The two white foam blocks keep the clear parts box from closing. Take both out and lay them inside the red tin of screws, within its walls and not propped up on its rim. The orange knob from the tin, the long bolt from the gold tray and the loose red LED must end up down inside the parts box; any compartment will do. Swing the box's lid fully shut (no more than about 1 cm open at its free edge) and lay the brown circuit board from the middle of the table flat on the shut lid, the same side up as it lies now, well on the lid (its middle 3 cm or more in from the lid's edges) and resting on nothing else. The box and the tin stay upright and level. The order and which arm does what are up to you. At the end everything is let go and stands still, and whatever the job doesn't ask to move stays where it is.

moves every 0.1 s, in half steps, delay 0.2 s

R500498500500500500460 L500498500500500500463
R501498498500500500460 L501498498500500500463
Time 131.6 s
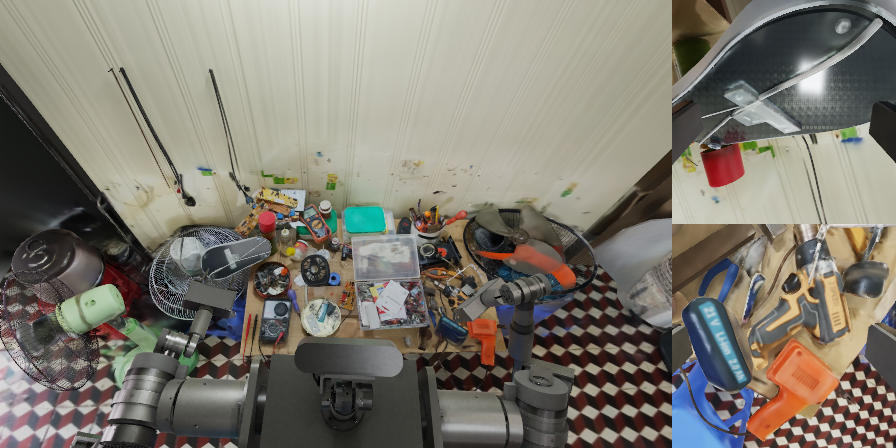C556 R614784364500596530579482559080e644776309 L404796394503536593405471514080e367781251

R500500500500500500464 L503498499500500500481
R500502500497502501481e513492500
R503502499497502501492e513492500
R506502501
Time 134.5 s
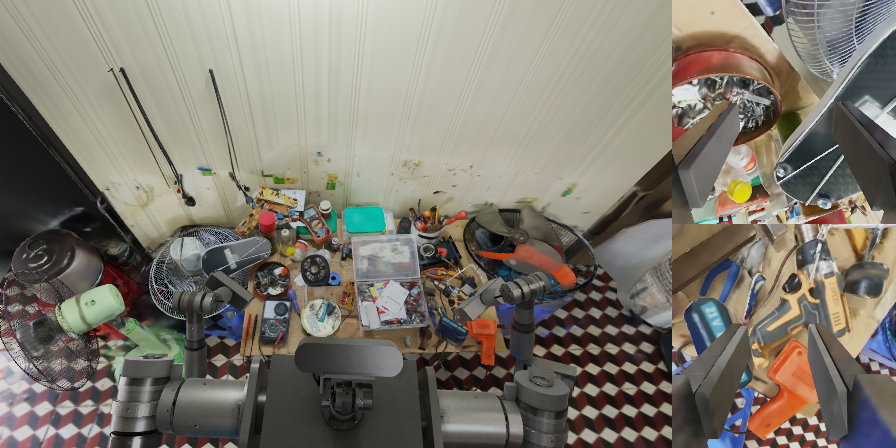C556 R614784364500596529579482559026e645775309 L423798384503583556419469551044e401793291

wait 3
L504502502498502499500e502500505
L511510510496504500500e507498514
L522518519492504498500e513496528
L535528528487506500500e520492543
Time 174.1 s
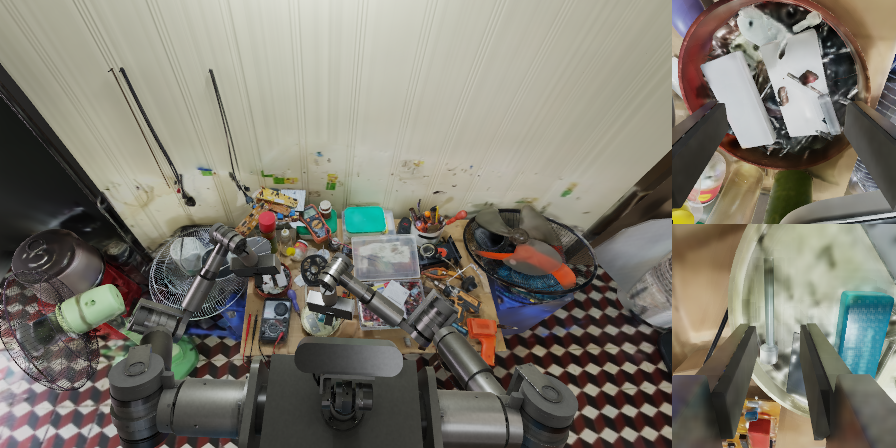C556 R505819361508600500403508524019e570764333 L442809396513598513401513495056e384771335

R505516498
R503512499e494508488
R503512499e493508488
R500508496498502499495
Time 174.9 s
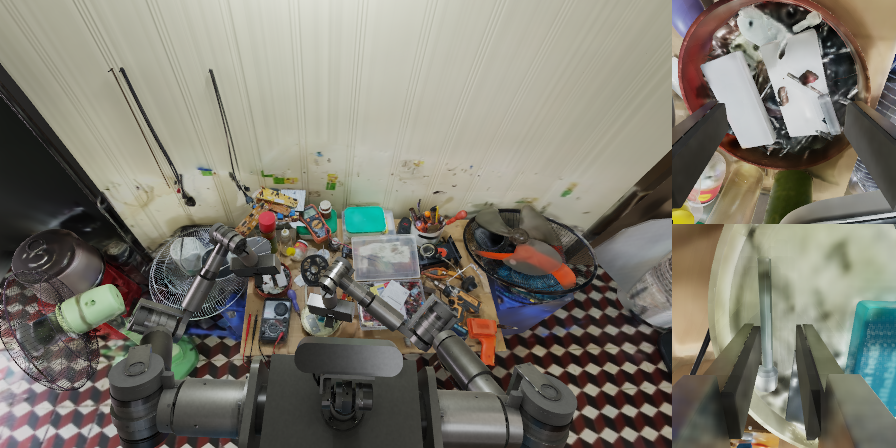C556 R506824361508600500403508524011e570766331 L442809396513598513401513495056e384771335

R500500500500500500495
R500500500500500500495
hold
hold
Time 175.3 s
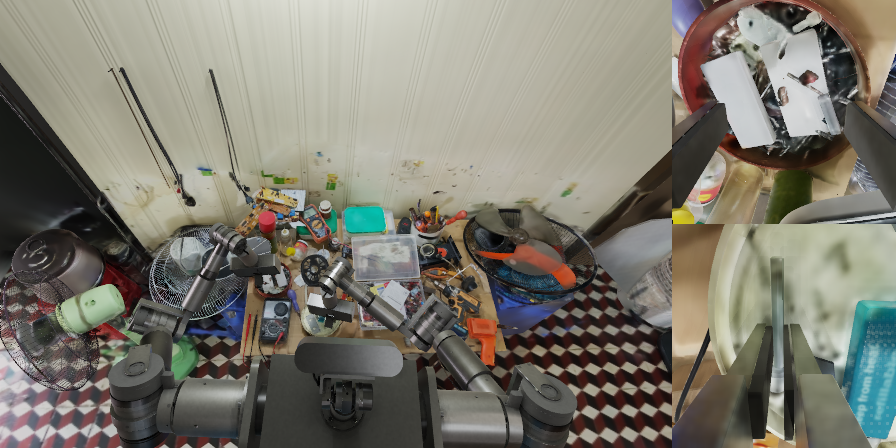C556 R506824361508600500403508524004e570766331 L442809396513598513401513495056e384771335

hold
R500492500500500500506
R498482499
R498478499
R497476501
R497476501
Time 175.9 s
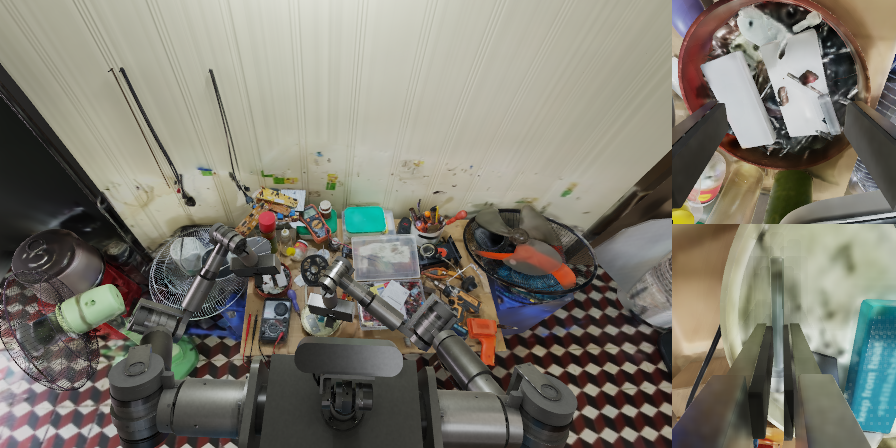C556 R506822361509600500403509524004e570765331 L442809396513598513401513495056e384771335

R497476501
R499476502
R499476502
R499486502
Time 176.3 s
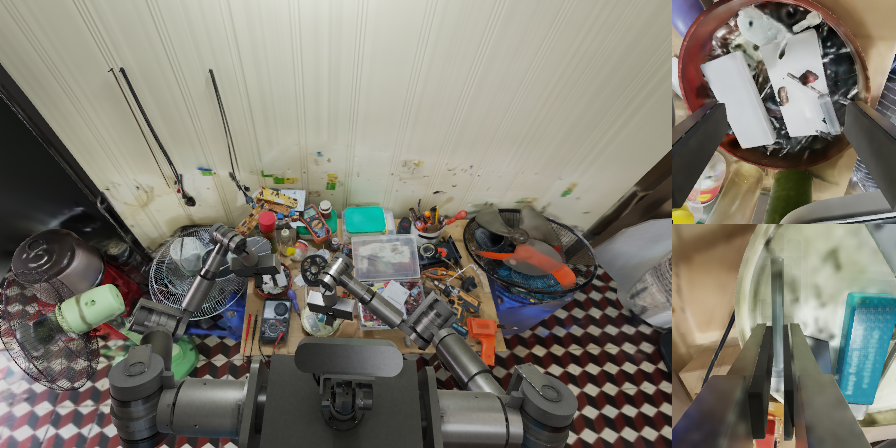C556 R506817361509600500403509524004e569764332 L442809396513598513401513495056e384771335

R497494501
hold
hold
hold
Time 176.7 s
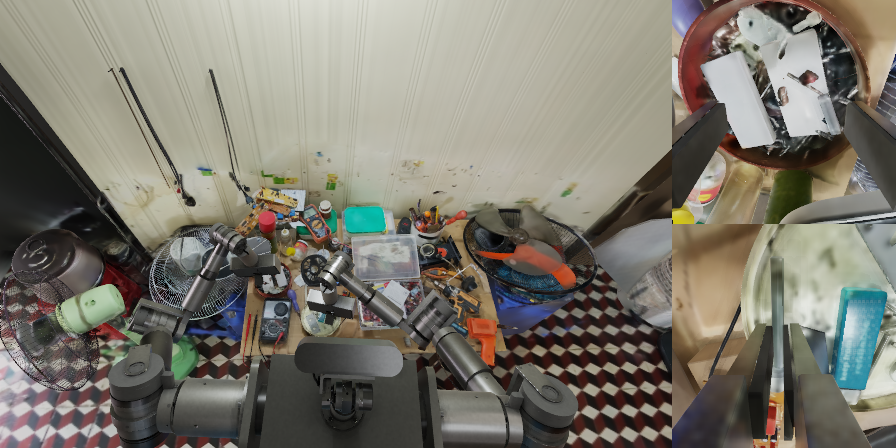C556 R506815361509600500403509524004e571762335 L442809396513598513401513495056e384771335

hold
R513472500494498504500e514494513
R547408498482490514500e548484538
R580358505481482522500e576474554
R578378513489484519500e569476546
R540444513498494510500e536488522
R510488507
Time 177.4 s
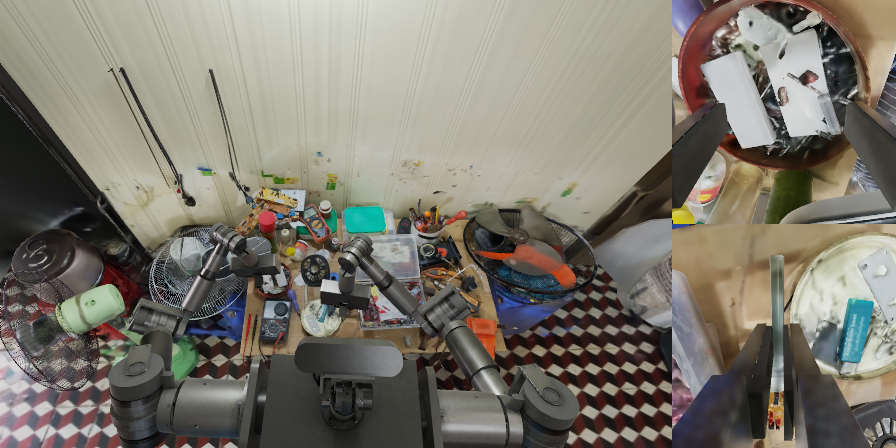C556 R516795359499599489401501514004e577760340 L442809396513598513401513495056e384771335

hold
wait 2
R516502508e513502502
R557506525504494502500e548510505
R610512544505490503500e597518506
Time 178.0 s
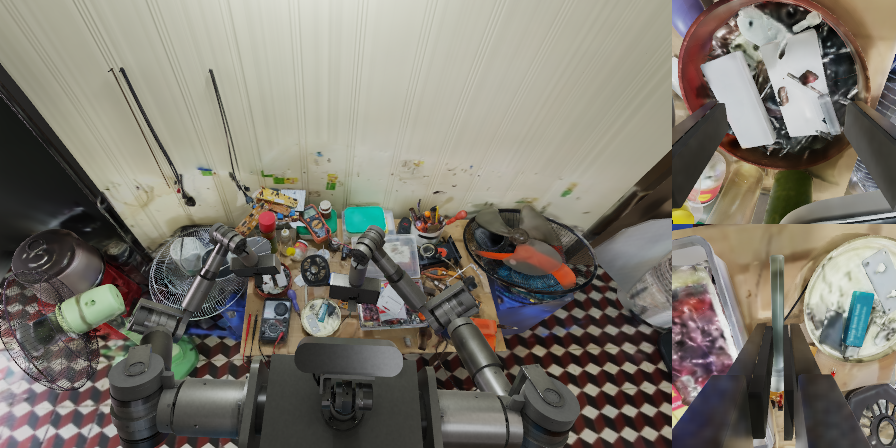C556 R520791361497599488401498512004e585759342 L442809396513598513401513495056e384771335

R657516553508488502500e635520500
R686514551512486499500e658520489
R698510539512486497500e662514475
R686506522512488494500e651508468
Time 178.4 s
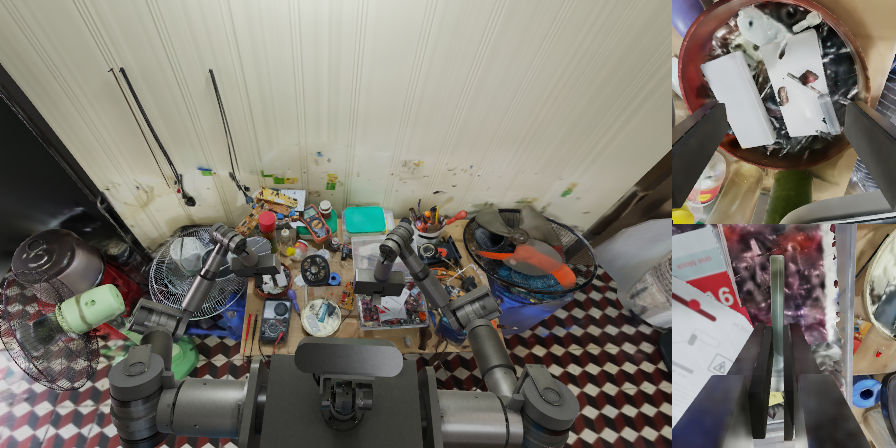C556 R548793370496600494400496499004e605761342 L442809396513598513401513495056e384771335

R653504509510490494500e620502466
R597502502505494494500e576498476
R542502500e531498490
R511500501
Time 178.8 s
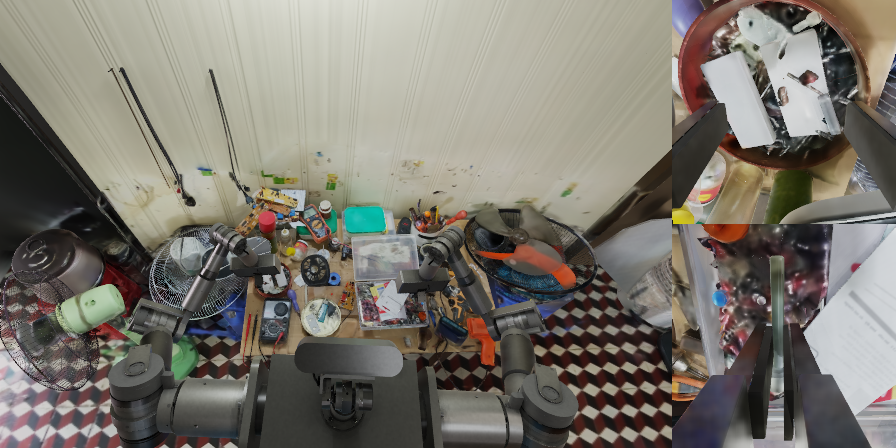C556 R578793373500600500400500491004e628763337 L442809396513598513401513495056e384771335

hold
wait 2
R500510500
R500520500
R500524500
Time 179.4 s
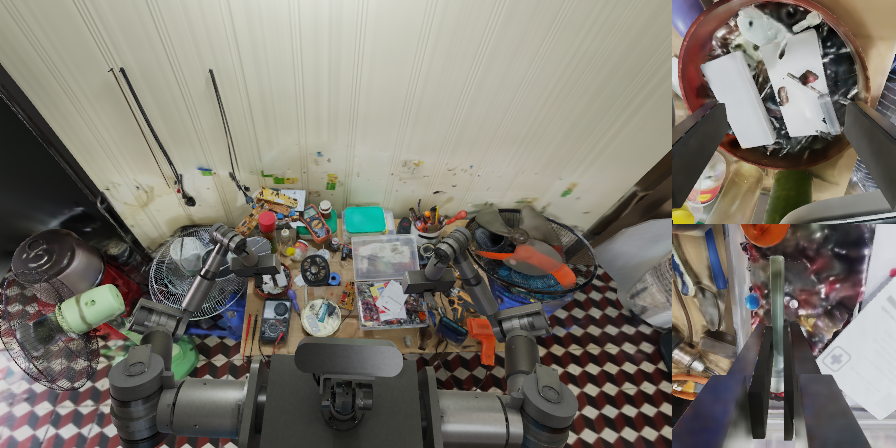C556 R579794373500600500400500491004e631763336 L442809396513598513401513495056e384771335

R500524500
R501524498
R503524499
R503524499
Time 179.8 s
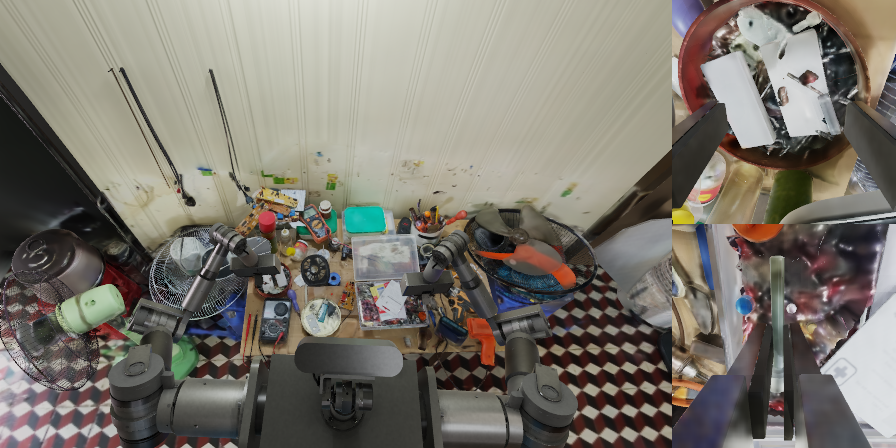C556 R578799373500600500400500490004e632765334 L442809396513598513401513495056e384771335

R501524498
R501520498
R501516498
R501508498500500500514
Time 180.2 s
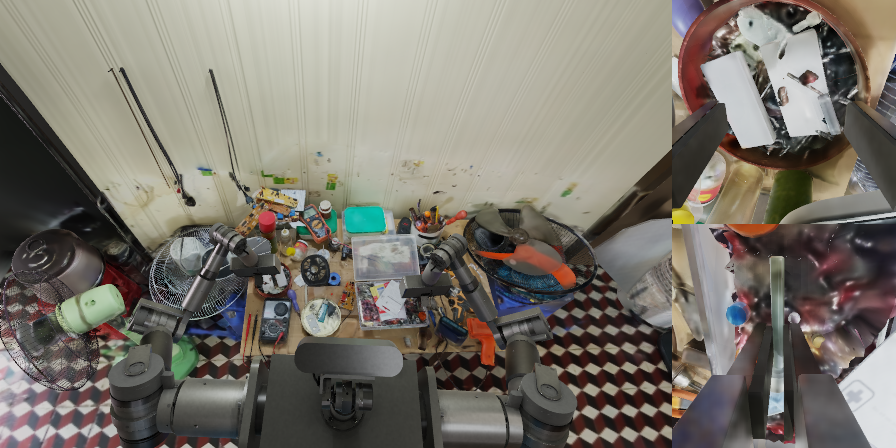C556 R579803373500600500400500490004e632766332 L442809396513598513401513495056e384771335

R501502498500500500509
hold
hold
hold
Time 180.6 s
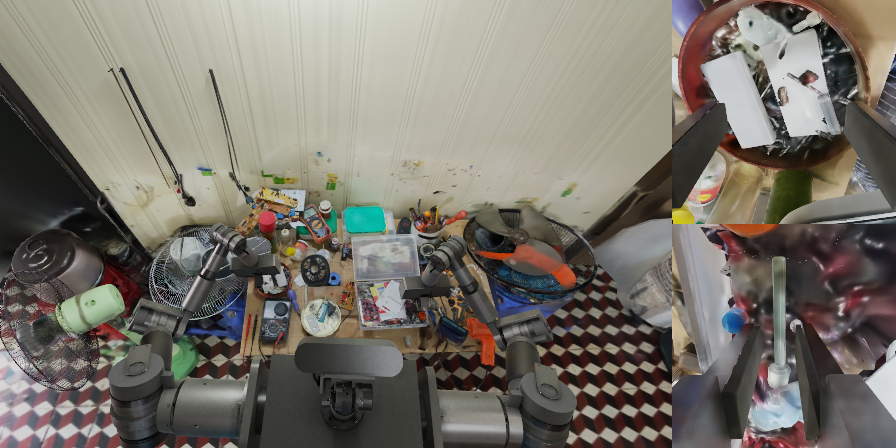C556 R579804373500600500400500491013e633767331 L442809396513598513401513495056e384771335

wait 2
R500492500
R500482500
R499478502
R499478502
R499478502500500500505
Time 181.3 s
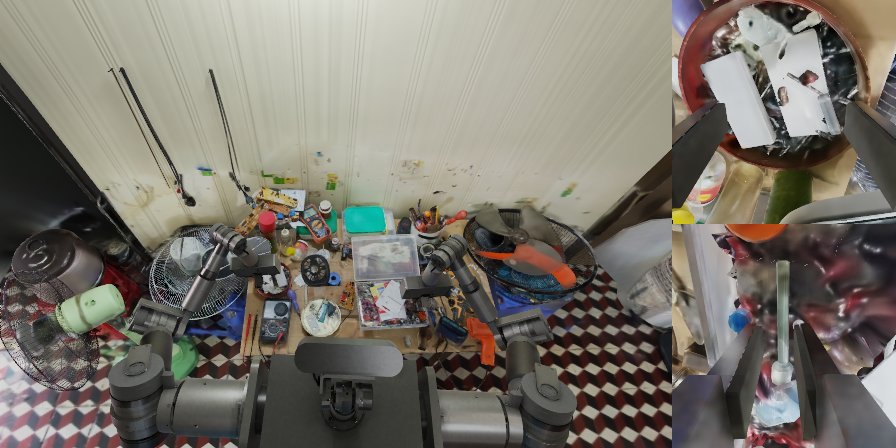C556 R579802373501600500400501491013e633766332 L442809396513598513401513495056e384771335

R499476502500500500505
R499476502
R499478502
R499486502
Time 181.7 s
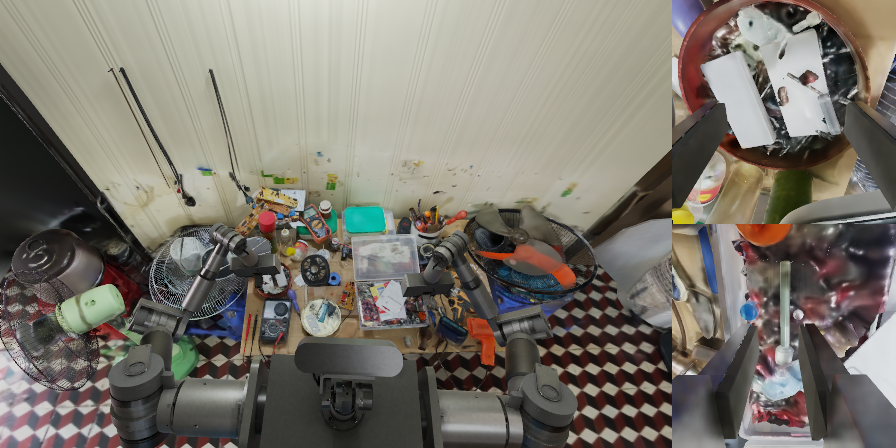C556 R579798373501600500400501491018e632764334 L442809396513598513401513495056e384771335

R499494502
hold
hold
hold
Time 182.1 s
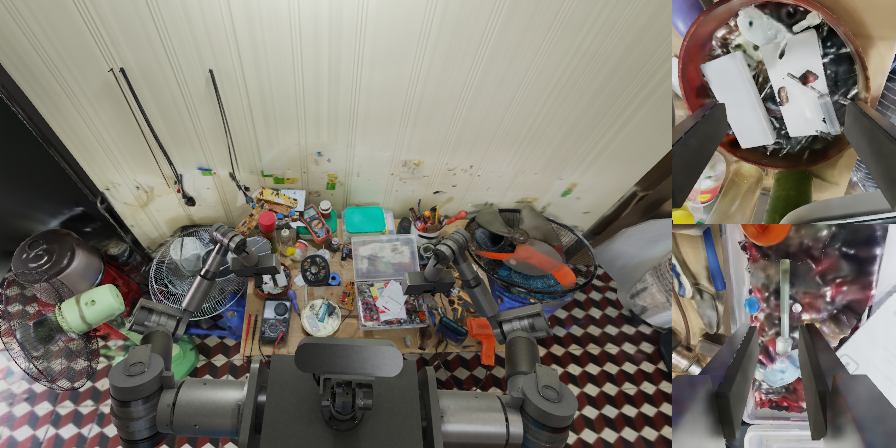C556 R579796373501600500400501491018e631763336 L442809396513598513401513495056e384771335

R489500508502502501500e492500503
R459496529502504505500e464498514
R420492553503504508500e426496529
R381488568502506510500e391490539
R352486569502506510500e366480540
R332486560500504509500e346472535
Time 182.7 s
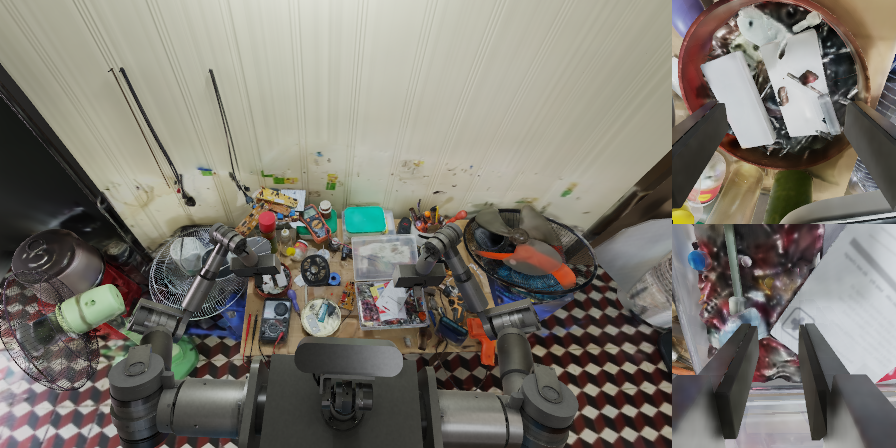C556 R565795383497600502400497496018e617762340 L442809396513598513401513495056e384771335

R320490543e334464523
R318494520497496501500e331456510
R326498497495492496500e338452496
R346500480497490492500e355450484
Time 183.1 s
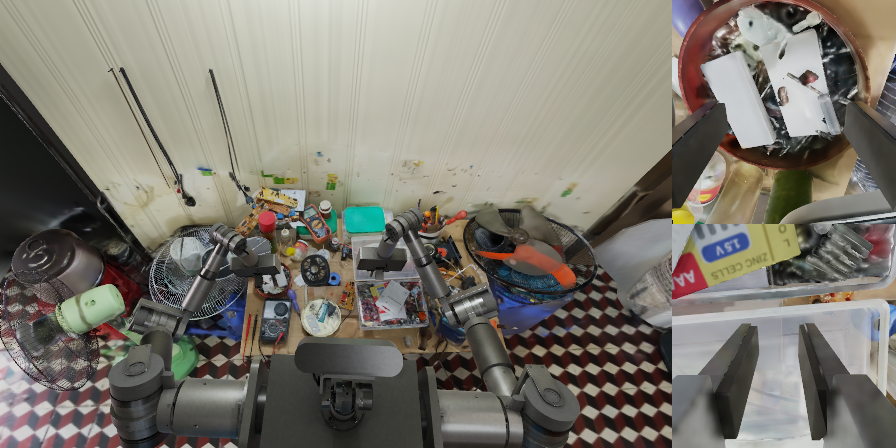C556 R532794394494600502400494498018e588756344 L442809396513598513401513495056e384771335

R371500468497490492500e381456476
R404502465499490493500e411466478
R441502474500494496500e446480483
R477500489e477492491
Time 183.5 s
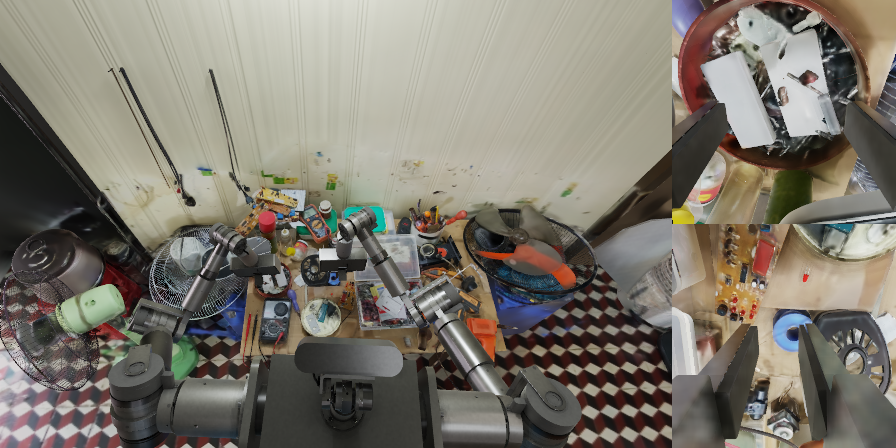C556 R506794389499600500400499493018e564748342 L442809396513598513401513495056e384771335

R493500497
R498500499
hold
hold
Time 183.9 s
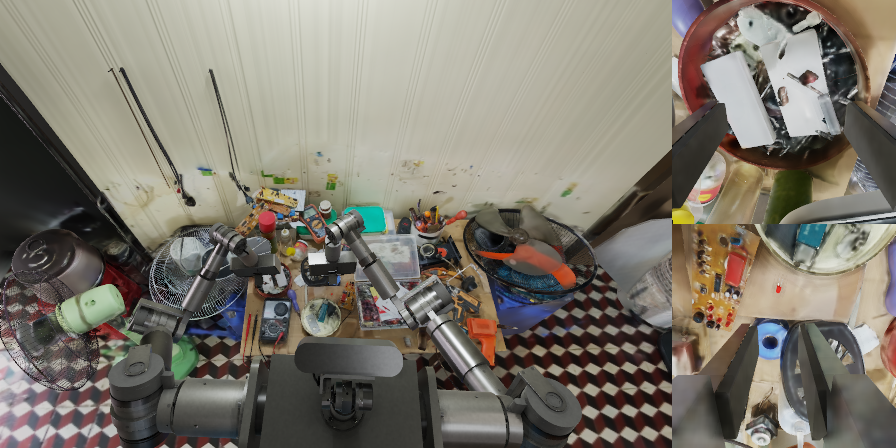C556 R503795388500600500400500492018e559747340 L442809396513598513401513495056e384771335

R502510501
R501522498
R501528498
R502528496
R502528496498502499500
R501528498
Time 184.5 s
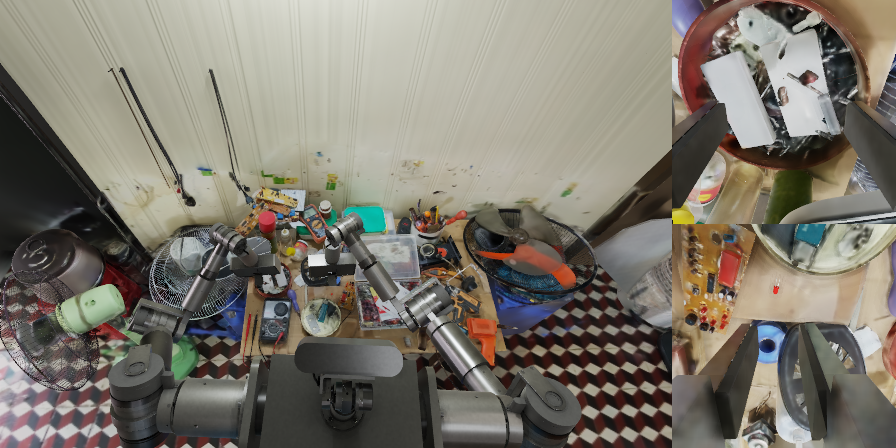C556 R503799388500600501400500491018e560748339 L442809396513598513401513495056e384771335

R501528498
R502528496500502500500
R500528496
R502528496
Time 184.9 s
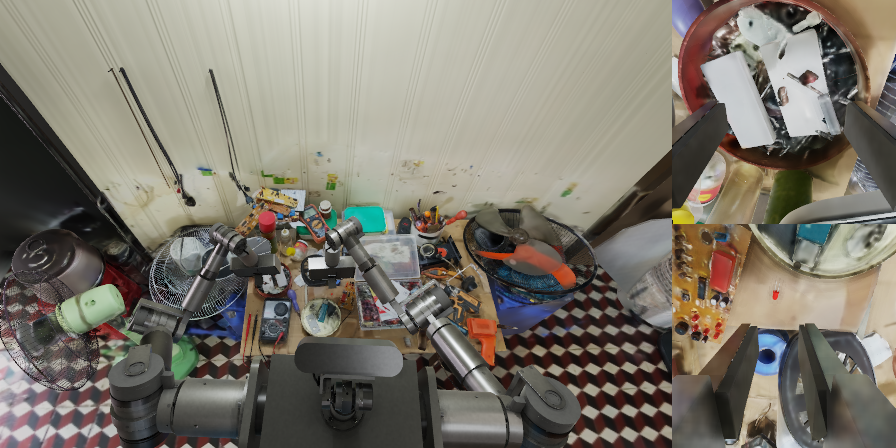C556 R503804387500600500400500493018e560751338 L442809396513598513401513495056e384771335

R501526498500502500500e511508501
R501528498e511508501
R504528500
R502528496500502500500
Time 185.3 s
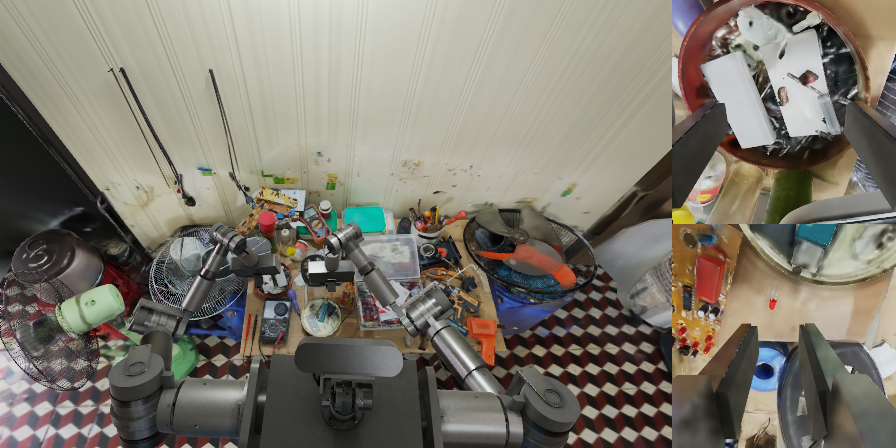C556 R503810387500600500400500494018e561753337 L442809396513598513401513495056e384771335

R502528496
R502528496
R501528498498502499500
R501528498
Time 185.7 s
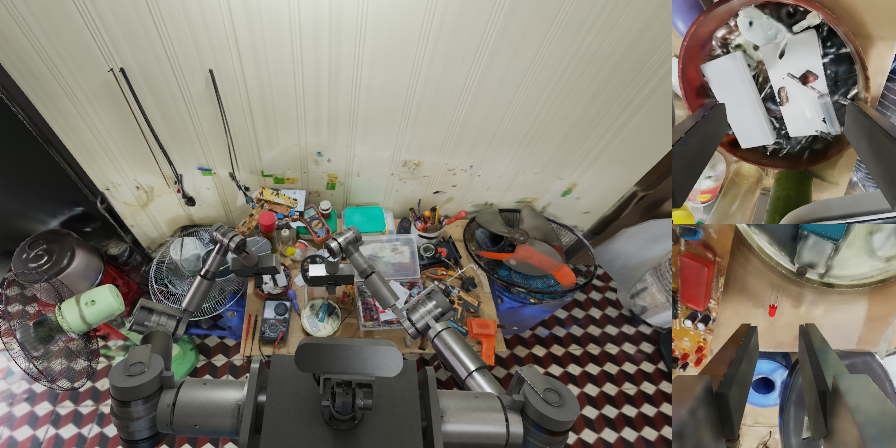C556 R503815387500600501400500495018e562755336 L442809396513598513401513495056e384771335

R501526498
R501526498
R501516498
R501512498
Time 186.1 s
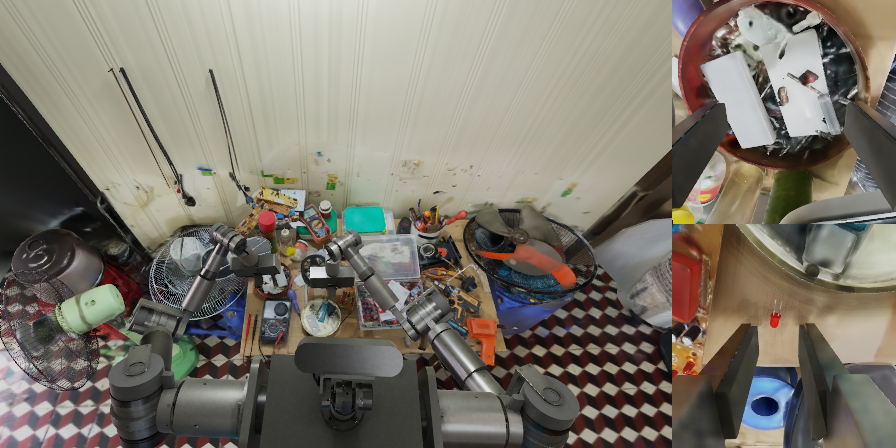C556 R503821387500600500400500496018e562756335 L442809396513598513401513495056e384771335

R500516500
R501516498
R501514498
R500508500500500500495
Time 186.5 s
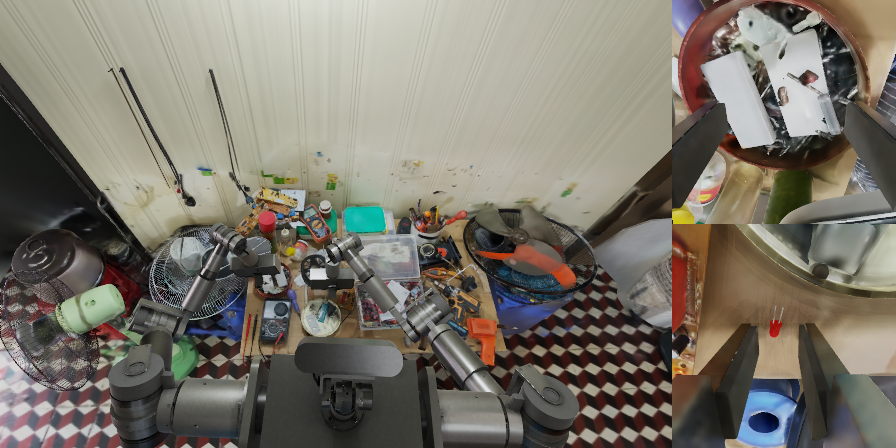C556 R503823387500600500400500496018e562756334 L442809396513598513401513495056e384771335

R501502498500500500495
R498500499500500500493
R498500499500500500493
R500500500500500500495
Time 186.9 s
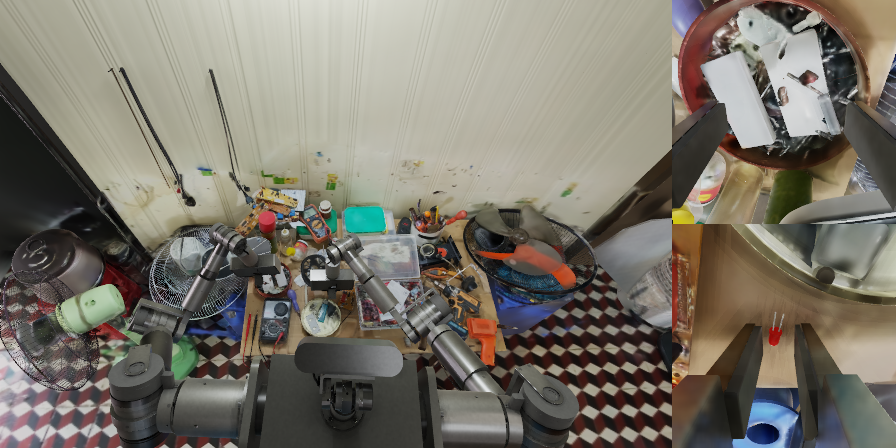C556 R503825387500600500400500496012e562757334 L442809396513598513401513495056e384771335

R500500500500500500495
R500500500500500500495
hold
hold
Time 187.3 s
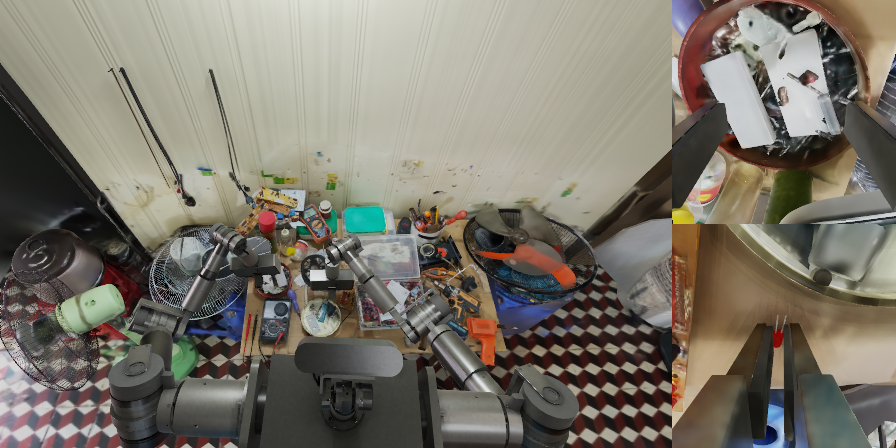C556 R503825387500600500400500496004e562757334 L442809396513598513401513495056e384771335

R500500500500500500506
R500488500
R500476500
R500472500
R499472502
R499472502e507490512
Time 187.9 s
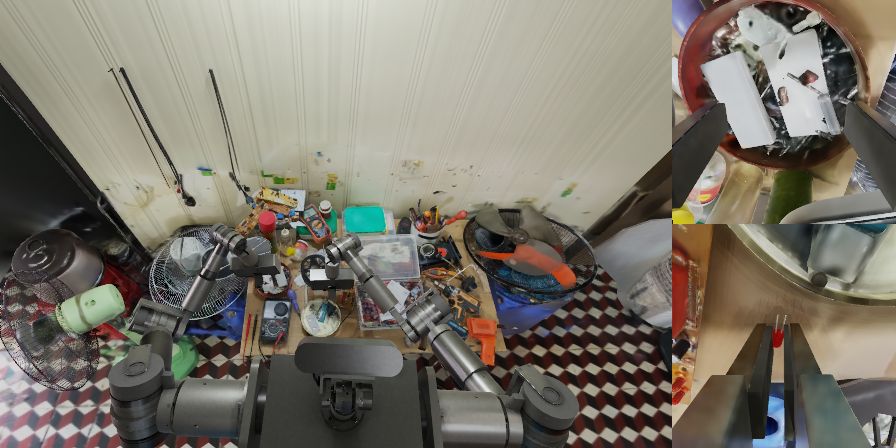C556 R503821386500600500400500495004e562756335 L442809396513598513401513495056e384771335

R499470502e507490512
R505482504
R501496503
hold
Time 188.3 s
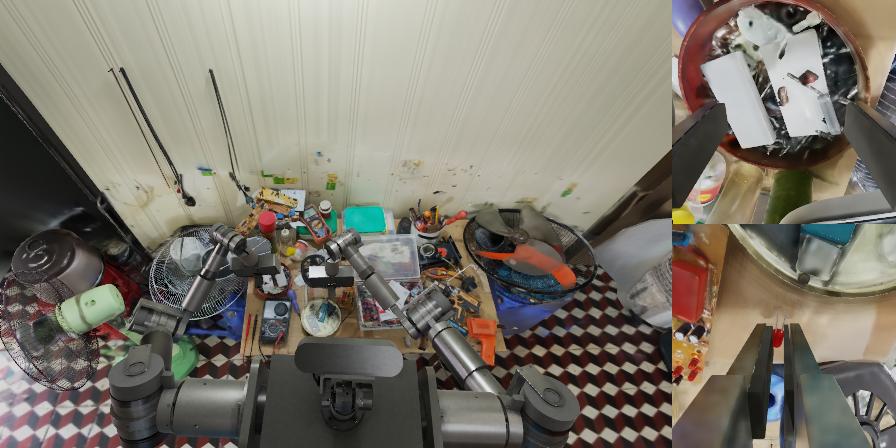C556 R503816386500600500400500495004e562755336 L442809396513598513401513495056e384771335

hold
R509484500499498502500e513500506
R531446499494488508500e542500524
R564406500491478514500e576496541
R590386497490472515500e595492547
